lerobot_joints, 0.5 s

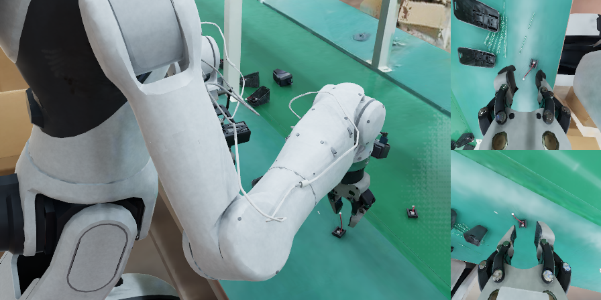R joints -70 -56 63 -107 -57 8 87, 380 -212 52, 22 9 -97, 42 -91 1, 38. L joints 74 -62 -32 -123 66 -24 -78, 190 2 62, 4 -38 -92, -100 -4 -3, 39. Camera -146 -835 696, 33 77 -54, 92 -39 0
{"right_j1.pos": -70.4, "right_j2.pos": -55.6, "right_j3.pos": 62.9, "right_j4.pos": -107.4, "right_j5.pos": -57.5, "right_j6.pos": 8.0, "right_j7.pos": 87.4, "right_grip.pos": 32, "left_j1.pos": 73.7, "left_j2.pos": -62.0, "left_j3.pos": -31.5, "left_j4.pos": -122.9, "left_j5.pos": 66.2, "left_j6.pos": -23.8, "left_j7.pos": -77.6, "left_grip.pos": 33}

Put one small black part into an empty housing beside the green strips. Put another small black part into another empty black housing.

{"right_j1.pos": -65.3, "right_j2.pos": -50.6, "right_j3.pos": 54.7, "right_j4.pos": -106.3, "right_j5.pos": -51.3, "right_j6.pos": 12.3, "right_j7.pos": 85.3, "right_grip.pos": 31, "left_j1.pos": 68.5, "left_j2.pos": -63.1, "left_j3.pos": -25.0, "left_j4.pos": -119.6, "left_j5.pos": 64.6, "left_j6.pos": -23.3, "left_j7.pos": -77.2, "left_grip.pos": 31}
